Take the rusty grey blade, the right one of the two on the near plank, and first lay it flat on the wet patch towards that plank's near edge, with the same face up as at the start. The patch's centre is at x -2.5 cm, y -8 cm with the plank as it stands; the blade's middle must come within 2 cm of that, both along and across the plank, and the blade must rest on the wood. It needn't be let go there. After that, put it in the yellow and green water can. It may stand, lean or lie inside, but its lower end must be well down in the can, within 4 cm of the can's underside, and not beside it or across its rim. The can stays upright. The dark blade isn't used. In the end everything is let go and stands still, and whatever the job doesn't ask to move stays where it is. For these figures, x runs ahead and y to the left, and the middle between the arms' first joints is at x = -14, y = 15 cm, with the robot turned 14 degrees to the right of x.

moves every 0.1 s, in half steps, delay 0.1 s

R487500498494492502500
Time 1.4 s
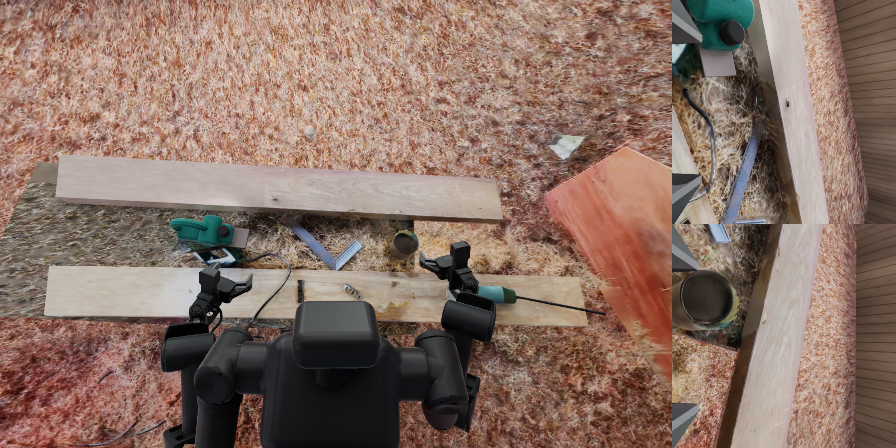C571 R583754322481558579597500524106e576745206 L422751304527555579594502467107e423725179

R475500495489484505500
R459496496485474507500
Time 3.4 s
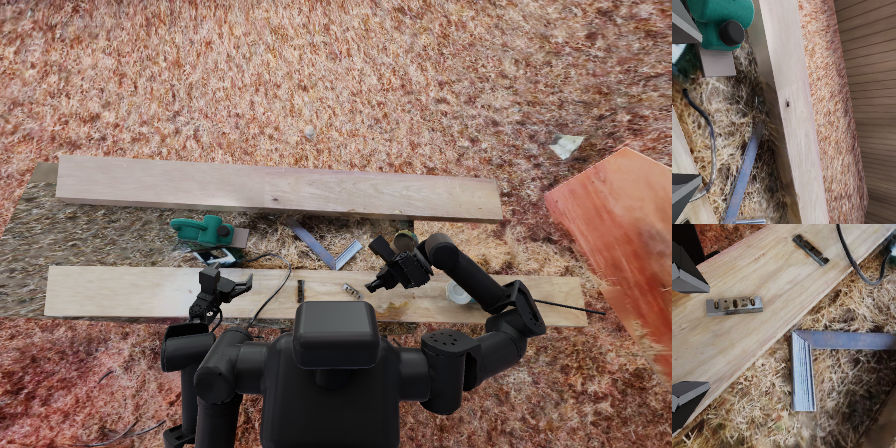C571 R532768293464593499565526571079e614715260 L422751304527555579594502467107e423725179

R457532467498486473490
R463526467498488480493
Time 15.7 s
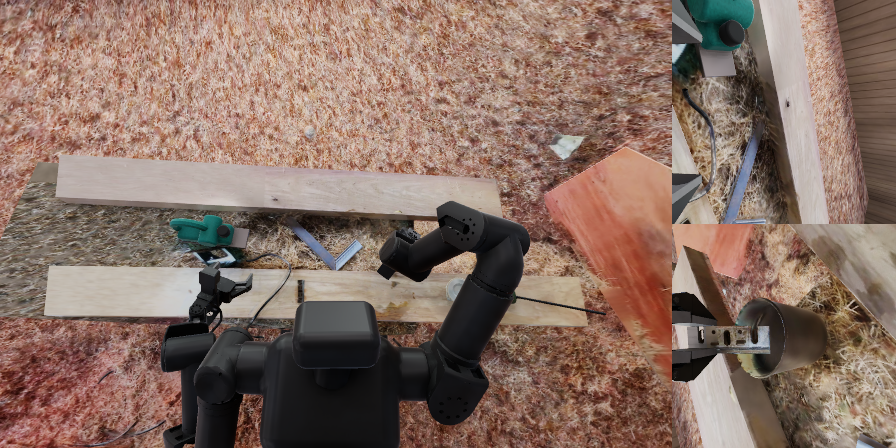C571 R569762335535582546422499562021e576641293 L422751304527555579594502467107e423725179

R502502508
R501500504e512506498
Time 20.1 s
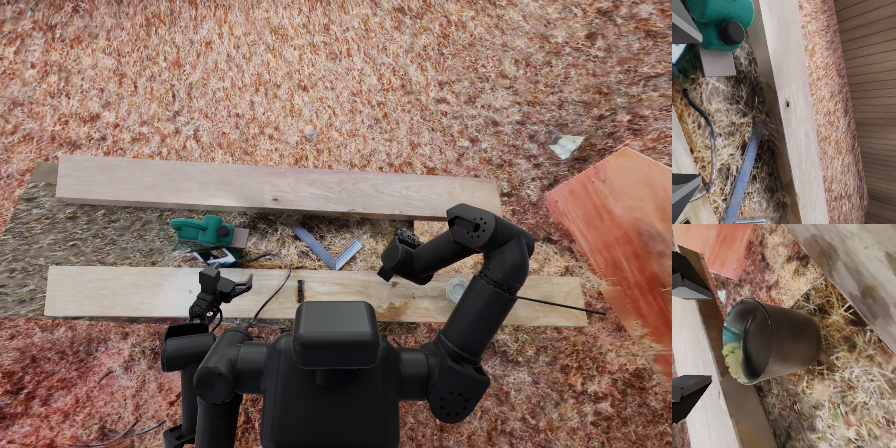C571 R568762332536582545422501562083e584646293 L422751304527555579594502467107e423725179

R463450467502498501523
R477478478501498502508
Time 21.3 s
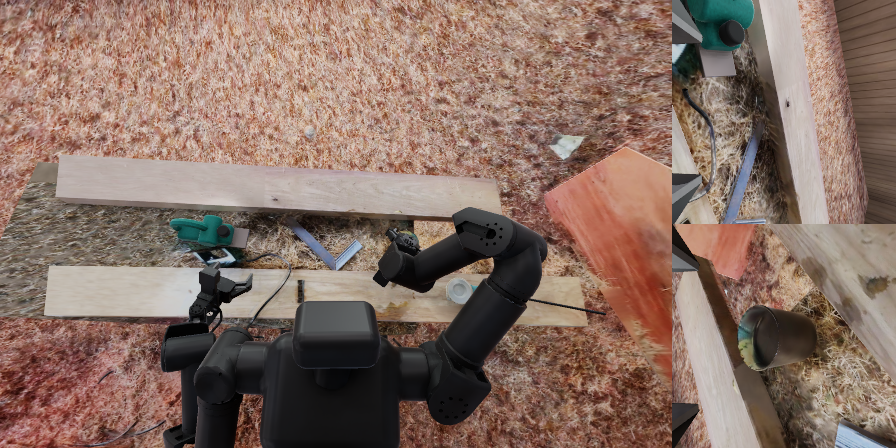C571 R564756328535582546421499561106e585642290 L422751304527555579594502467107e423725179

hold
hold
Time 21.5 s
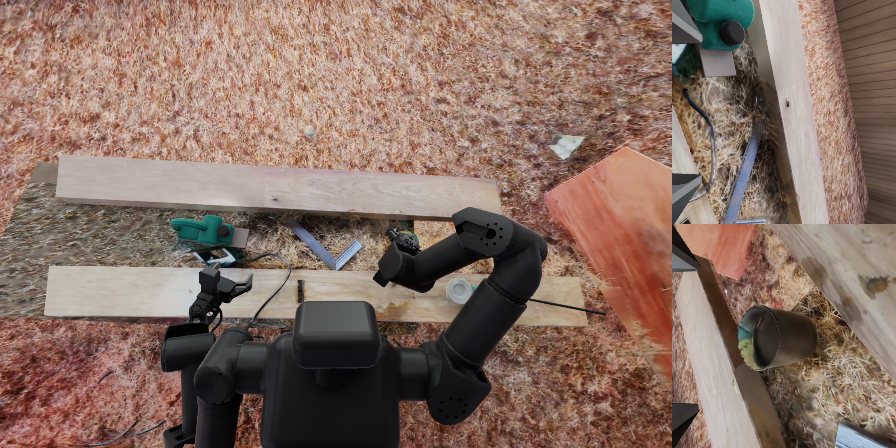C571 R564756328535582546421499561106e585642290 L422751304527555579594502467107e423725179

hold
hold
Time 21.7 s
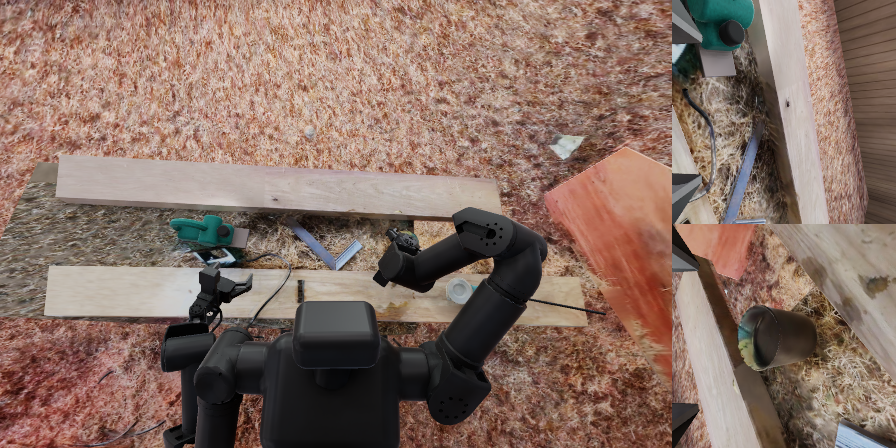C571 R564756328535582546421499561106e585642290 L422751304527555579594502467107e423725179

done
